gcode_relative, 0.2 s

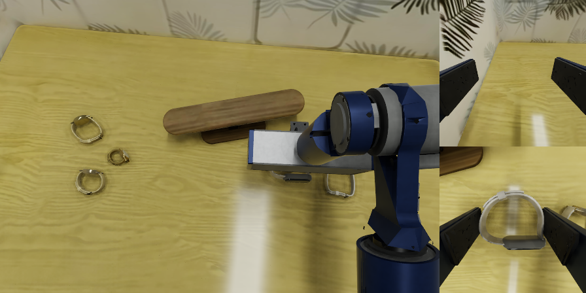R 466 -174 44, 24 1 -97, 3 -100 0, 67. L 389 401 142, 93 1 -36, 2 -100 1, 86. Camera 271 -94 561, 39 8 -92, 10 -99 -5

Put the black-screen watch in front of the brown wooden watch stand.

T1 G91 G1 X-5.3 Y32.5 Z1.1 A-0.2 B0.2 C1.5 S55.6
